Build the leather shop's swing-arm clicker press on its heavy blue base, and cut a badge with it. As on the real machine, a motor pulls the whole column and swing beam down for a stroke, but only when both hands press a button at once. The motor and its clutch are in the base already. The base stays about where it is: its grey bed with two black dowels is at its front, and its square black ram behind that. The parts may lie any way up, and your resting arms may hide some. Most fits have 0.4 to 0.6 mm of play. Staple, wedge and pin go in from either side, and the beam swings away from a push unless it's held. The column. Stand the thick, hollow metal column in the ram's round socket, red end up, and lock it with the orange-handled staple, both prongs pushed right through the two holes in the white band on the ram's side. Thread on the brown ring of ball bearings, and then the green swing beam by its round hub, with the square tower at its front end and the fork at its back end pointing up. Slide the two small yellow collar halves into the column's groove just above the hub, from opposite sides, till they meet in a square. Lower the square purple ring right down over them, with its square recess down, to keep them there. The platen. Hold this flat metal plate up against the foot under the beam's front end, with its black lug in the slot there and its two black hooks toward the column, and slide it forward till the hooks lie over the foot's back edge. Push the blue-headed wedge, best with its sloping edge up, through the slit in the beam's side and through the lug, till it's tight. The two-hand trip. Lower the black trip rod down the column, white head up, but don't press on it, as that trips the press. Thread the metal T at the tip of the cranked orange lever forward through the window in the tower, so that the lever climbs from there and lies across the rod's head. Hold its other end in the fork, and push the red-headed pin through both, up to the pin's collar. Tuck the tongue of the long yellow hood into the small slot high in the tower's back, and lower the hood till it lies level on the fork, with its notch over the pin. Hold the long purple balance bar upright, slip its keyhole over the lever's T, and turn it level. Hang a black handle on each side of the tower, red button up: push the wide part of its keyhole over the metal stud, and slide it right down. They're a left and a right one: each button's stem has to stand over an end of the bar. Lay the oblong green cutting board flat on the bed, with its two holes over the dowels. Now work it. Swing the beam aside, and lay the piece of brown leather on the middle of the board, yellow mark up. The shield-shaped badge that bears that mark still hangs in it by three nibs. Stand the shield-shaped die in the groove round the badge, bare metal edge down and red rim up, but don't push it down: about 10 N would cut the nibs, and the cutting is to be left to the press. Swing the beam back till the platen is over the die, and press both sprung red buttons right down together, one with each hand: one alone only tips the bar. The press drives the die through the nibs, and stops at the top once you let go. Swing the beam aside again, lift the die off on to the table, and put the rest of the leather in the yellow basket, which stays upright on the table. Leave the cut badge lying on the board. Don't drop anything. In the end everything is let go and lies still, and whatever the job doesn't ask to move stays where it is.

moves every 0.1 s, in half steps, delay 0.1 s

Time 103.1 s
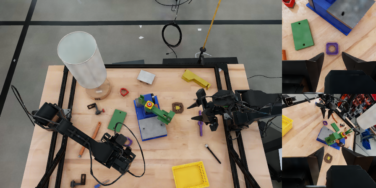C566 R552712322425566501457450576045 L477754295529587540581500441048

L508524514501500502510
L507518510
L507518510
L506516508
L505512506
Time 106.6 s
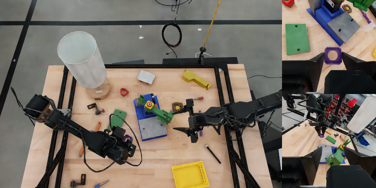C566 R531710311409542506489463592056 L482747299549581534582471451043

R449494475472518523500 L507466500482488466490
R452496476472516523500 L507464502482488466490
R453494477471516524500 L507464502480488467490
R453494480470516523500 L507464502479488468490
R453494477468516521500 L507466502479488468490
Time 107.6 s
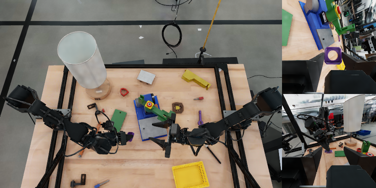C566 R507707299403511520522516596056 L486730300582552524556419485043

R461496482470512520500 L507464502474490469490
R469496486476510515500 L505464504474490469490
R476498488482508513500 L505464504474490469490
R488500494490504507500 L504466502476490471490
R496500498 L506464501476492471490
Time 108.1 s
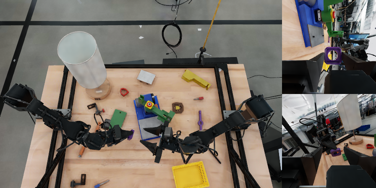C566 R499706296404502527525538589056 L488722300591534523533406508043

L506466501476492471490
L505466504474492469490
L505466504473492470490
L504470502476494475490
L503478500484496482490
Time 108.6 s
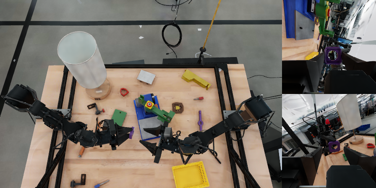C566 R499706296404502527526540588056 L490713300596514524507405530043

L501484502488498487490
L501484502488498487490
L501488502489498488490
L503488500490498490490
L501492502492498493490
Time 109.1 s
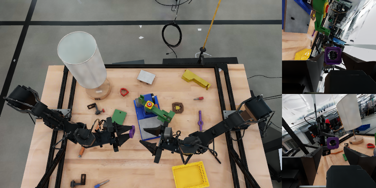C566 R499706296404502527526540588056 L491709300597505525495409541043

L501492502492498493490
L501490502494498492490
L502490499493498490490
L500492500494500492490
hold
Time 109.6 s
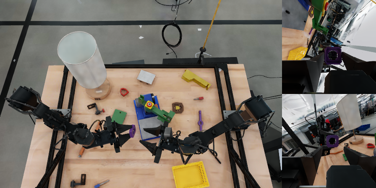C566 R499706296404502527526540588056 L491706300596500527488412545043

hold
hold
hold
R485500506
R472500509
R473502508
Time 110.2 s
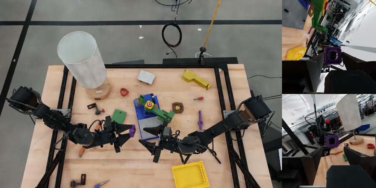C566 R497706297404502528526540588056 L491706300596500527487412546043

R478502504
R481500504
R482500506
R485500504
R490500503
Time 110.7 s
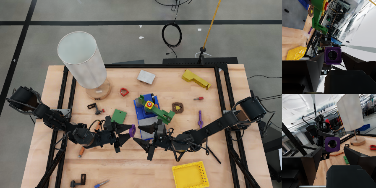C566 R492706298404502528526540588056 L491706300596500527487412546043

R490502503
R490502503
R490500503
R490500503
R492502503
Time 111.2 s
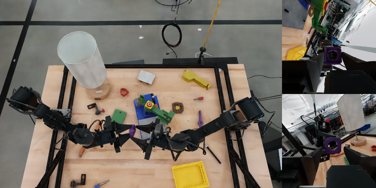C566 R489706299404502527526540588056 L491706300596500527487412546043

hold
hold
hold
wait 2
R500500500502500499460
R500500500502502499460
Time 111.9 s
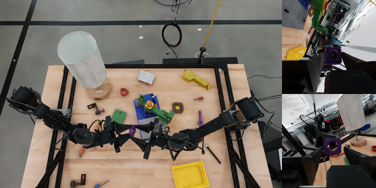C566 R489706299404502527526540588050 L491706300596500527487412546043

R500498500500502500460
R500498500500500500460
R500500500500500500460
R502502499500500500460
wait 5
L500500500500500500514
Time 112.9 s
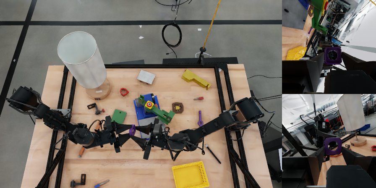C566 R488706299404502528526540588043 L491706300596500526487412546043

L500502500500500503514
L500500500500500500513
hold
hold
hold
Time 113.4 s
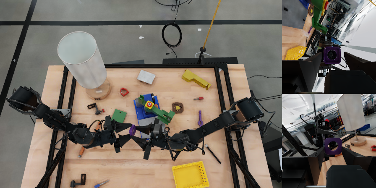C566 R489706299404502528526539588043 L491706300596499526486413547056

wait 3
L477500492
L455502486
L451504491510502507500
L460504503522506513500
L470504510530510517500
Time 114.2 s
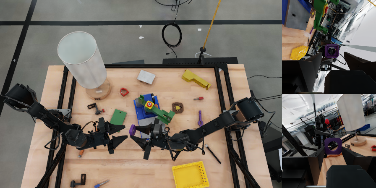C566 R489706299404502528526540588043 L483706299597501526490410543056

L476506511533512518500
R504502509503498490490 L482506513533512518500
R510510523507496480490 L484504515532510516500
R515512534510496470490 L484504515532512516500
R518516537511496464490 L482504513533512518500
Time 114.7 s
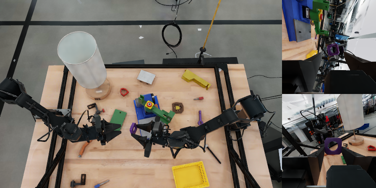C566 R490707302404510527529534590043 L478707302598510517507402517056

R522516539508496461490 L484504515532512519500
R522516539506496461490 L485504514530512517500
R520516540505496459490 L485504516530512517500
R520516540503498460490 L482502513530514517500
R522516539501498462490 L481504514532514519500
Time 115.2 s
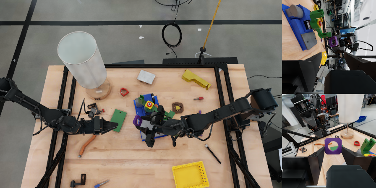C566 R495712312412540525534517592043 L473709306597522511523403488056

R520514537498498461490 L482506516532514519500
R520514537496500461490 L482504516530514520500
R522514539496502461490 L482502516529516518500
R522514539494504462490 L480504517527516520500
R522516539491504462490 L479504518527516520500
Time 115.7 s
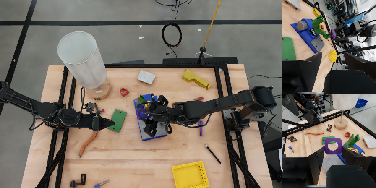C566 R500716322431568524539507592043 L468710310593537506536415461056

R522516539488504461490 L479506518528516521500
R522514536488506461490 L479506518527518522500
R522514536487508462490 L478504521526518521500
R521512534486508465490 L477504520523518520500
R513506520492504479490 L486502511515512514500
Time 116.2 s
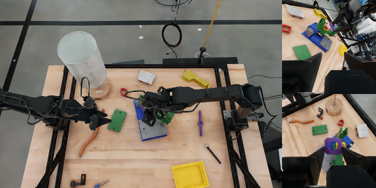C566 R505719331458589519545502589043 L463711316585553503543434438056

R510506517492504483490 L487502510511510512500
R510506517491506482490 L487502512511512512500
R512508519490506480490 L485504514510512513500
R506504511494504489490 L492502506506508508500
R502508503496502495490 L495500504504504505500
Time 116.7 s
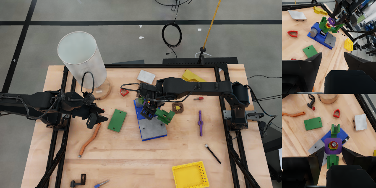C566 R508721336474596514549501587043 L459712319579562500542446427056

R502512503 L496500505502502503500
R502512503498500497490 L495502504502502503500
R501510504 L495502504502504503500
R501508504498502497490 L495500504502504503500
R502510503 L497500502502504503500
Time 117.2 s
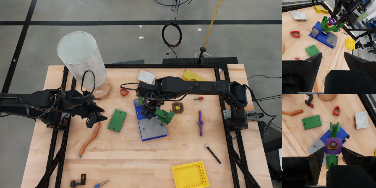C566 R509723337477596512550501587043 L458712320577564500542449425056

R501510502499500496490 L497500502
R501506502
hold
hold
hold
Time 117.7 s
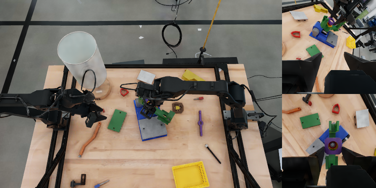C566 R509725337479597512550500586043 L457712320576565499542450424056

R500506500
R500512500501502502490
R500516500
R498514501
R498512501
R500510500
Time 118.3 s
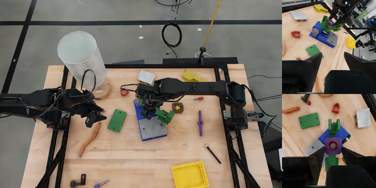C566 R509727337478597512551500586043 L457712320576565499542450424056

R502510499
R502510499
R500510500
R500510500
R500506500
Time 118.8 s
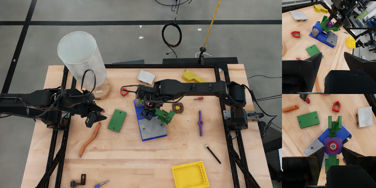C566 R509730337478597512551500586043 L457712320576565499542450424056

R500504500
hold
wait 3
R500502500500500500515 L499514478499506508464
R500502500500500500515 L496524458495510514464
R502502499500500500513 L494534442493514520477
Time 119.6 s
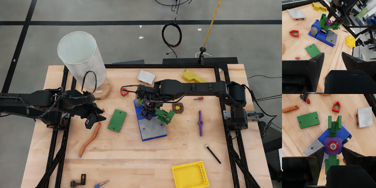C566 R509730337478597513551500586049 L457714317574567496540451423035

L493536438492514523495
L496528448494512519500
R505480496 L496530448497512520500
R508464494 L494532442498514521500
R509460496 L494530442499512518500
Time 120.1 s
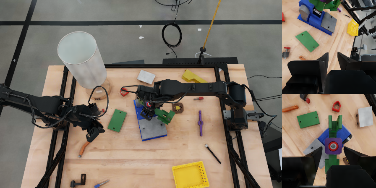C566 R509729337478597512551500586056 L456722303560579485540454421021

R524462489499500508500 L495530444500510520500
R541462485499498516500 L495536439501510522500
R544462482499498518500 L495534439503510520500
R547470483497496520500 L493536440506508521500
R554474482497496522500 L495534436506508521500
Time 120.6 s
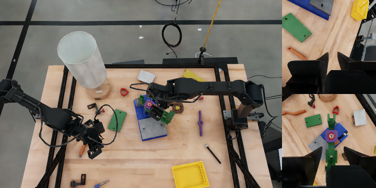C566 R517719334469594512549506587056 L454730288543588481540462416021

R552478483498496524500 L495532439507506520500
R551482482498494524500 L495532439509506518500
R553484481498494524500 L493534438509504518500
R551486482497494522500 L495532439510504517500
R551490482497494522500 L495534439512502516500
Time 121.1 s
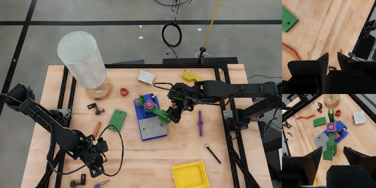C566 R531714329449586507543518588056 L452739272526595485541475412021

R553494481498494524500 L495536439512502516500
R551494482500494523500 L496532441511502514500
R545496484497494520500 L495528446512500513500
R539498486498496517500 L495524454512500509500
R533500488498496514500 L497520462510498507500
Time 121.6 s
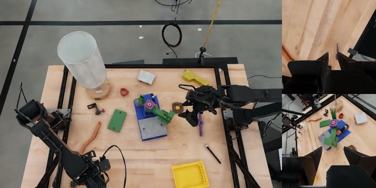C566 R543712325434575502534527590056 L451747258514599495541490410021

R526498491498496511500 L498516471508498507500
R518498494499498508500 L500510480505498504500
R514500495500498507500 L500510483504500502500
R512500496499498506500 L499508486504500502500
R512500496501498504500 L500508487502500503500
